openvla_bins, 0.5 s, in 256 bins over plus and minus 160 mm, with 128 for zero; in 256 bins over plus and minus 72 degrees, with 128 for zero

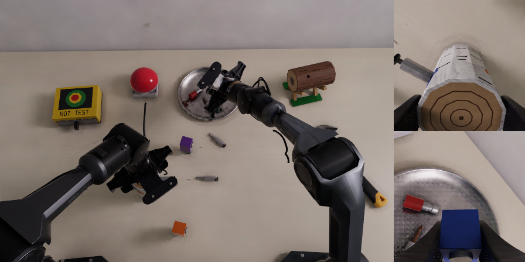R 53 -145 931, -35 -32 88, 60 -80 -6, 28. L -130 117 787, 0 42 91, -82 51 -23, 70. Camera 876, 0 -43 -90

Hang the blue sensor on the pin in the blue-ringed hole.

120 130 95 146 115 121 43 128 128 128 128 128 128 127
